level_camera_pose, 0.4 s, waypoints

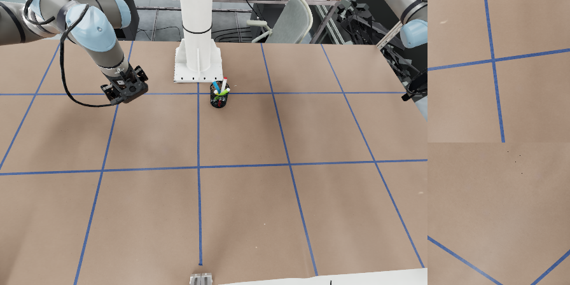R -286 524 438, -15 96 25, -77 5 -64, 88. L 731 442 380, 5 99 -8, -99 6 8, 88. Camera 703, 5 91 42, 100 -5 0
R428631359485596525423505436088 L683610345505599492401506508088

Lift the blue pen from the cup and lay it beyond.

R475639375469591528440504420088
